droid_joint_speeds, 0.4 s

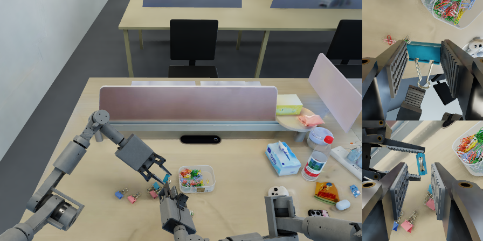R joints -45 109 20 -99 -34 101 119, 445 33 150, 93 15 -34, -10 -77 -63, 22. L joints 22 96 -85 -52 -65 94 -73, 514 56 129, -18 -69 -70, 59 -65 48, 33. Camera -91 15 918, 76 -2 -65, -2 -100 1

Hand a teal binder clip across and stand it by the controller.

[0.10, -0.13, -0.01, 0.13, 0.15, -0.23, 0.02, 0.86, 0.00, 0.00, 0.00, 0.00, 0.00, 0.00, 0.00, 0.65]
